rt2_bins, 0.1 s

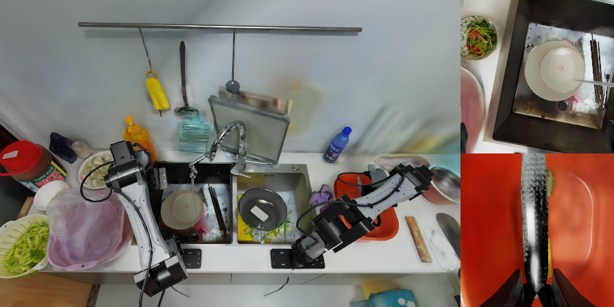R 161 -459 383, 25 -2 -97, -5 -100 0, 23. L 190 305 449, 39 8 -92, 21 -98 0, 98. Camera -185 41 1178, 56 -2 -83, 0 -100 2

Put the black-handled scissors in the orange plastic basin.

0 128 125 120 127 128 128 255 128 128 128 128 128 128 0
